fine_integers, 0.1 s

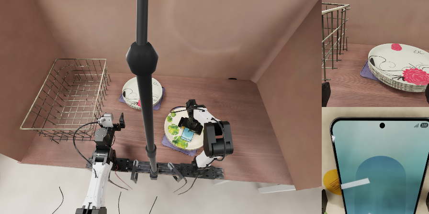R 246 -202 50, -1 0 -100, -36 -93 1, 96. L 244 258 185, 100 4 -8, 4 -100 7, 97. Camera -180 -30 964, 54 2 -84, 8 -100 2
24572,-20201,5011,30827,-5777,-119,9649,24417,25842,18505,22887,1169,21195,9680

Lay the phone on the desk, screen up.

24094,-20208,4617,30858,-5503,-250,6308,24417,25842,18516,22883,1169,21199,9680
